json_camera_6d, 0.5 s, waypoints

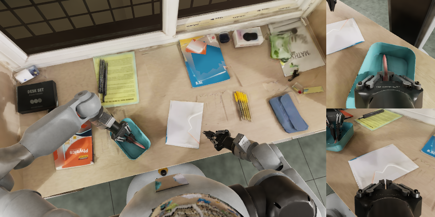R 183 107 1006, -57 -22 80, 61 -76 22, 5. L -129 150 1032, 53 54 65, -54 81 -24, 13. Camera 1050, 1 -28 -96
{"right": {"position": [0.183, 0.107, 1.006], "rotation": [-0.560, -0.607, -0.564, 0.605, -0.764, 0.222], "gripper": 0.005}, "left": {"position": [-0.129, 0.150, 1.032], "rotation": [0.654, 0.223, -0.723, -0.538, 0.809, -0.237], "gripper": 0.013}}

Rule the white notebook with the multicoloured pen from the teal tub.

{"right": {"position": [0.183, 0.107, 1.006], "rotation": [-0.560, -0.607, -0.564, 0.606, -0.764, 0.221], "gripper": 0.004}, "left": {"position": [-0.129, 0.142, 1.003], "rotation": [0.655, 0.223, -0.722, -0.540, 0.807, -0.240], "gripper": 0.000}}
